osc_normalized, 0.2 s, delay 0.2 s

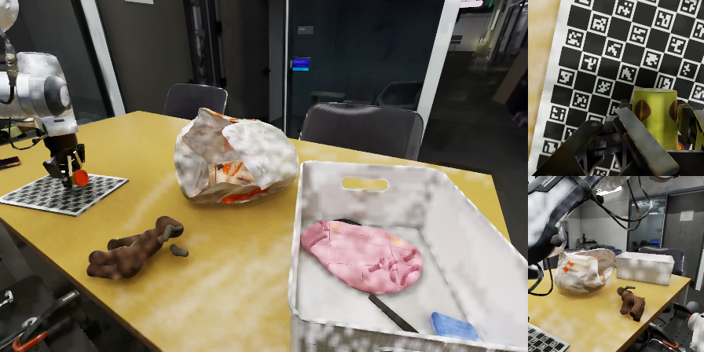R 373 538 41, -5 13 -99, 80 60 3, 40. Camera 178 -340 409, 70 54 -47, 60 -80 -2

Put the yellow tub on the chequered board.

[-0.002, 0.000, -0.037, -0.007, -0.007, 0.000, 1.00]
